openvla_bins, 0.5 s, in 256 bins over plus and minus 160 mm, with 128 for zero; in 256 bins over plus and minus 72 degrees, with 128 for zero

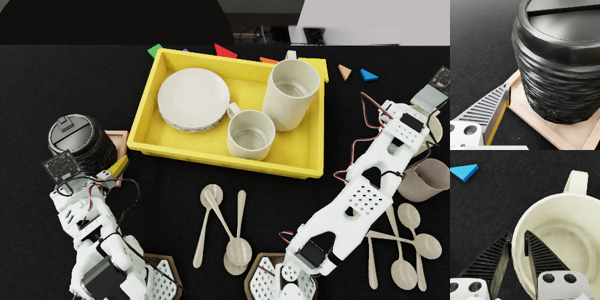R 353 -63 570, 43 -20 88, 76 61 -23, 4. L -269 44 522, -61 -41 68, 78 -47 41, 97. Camera 559, 3 -42 -91

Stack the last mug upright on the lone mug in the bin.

68 117 71 135 126 113 0 128 128 128 128 128 128 225
